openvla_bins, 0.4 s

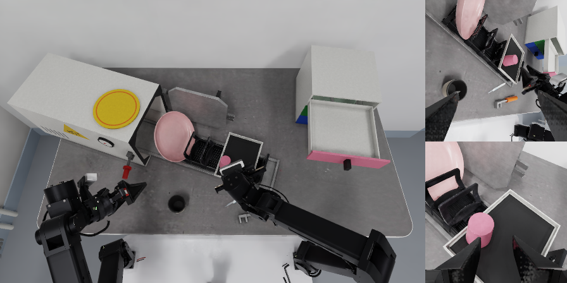R 74 84 864, -17 -46 87, 91 -40 -3, 34. L -217 137 712, 60 -25 76, 65 -40 -65, 87. Camera 982, 0 -42 -91

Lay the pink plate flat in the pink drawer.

91 128 134 132 127 114 102 128 128 128 128 128 128 255
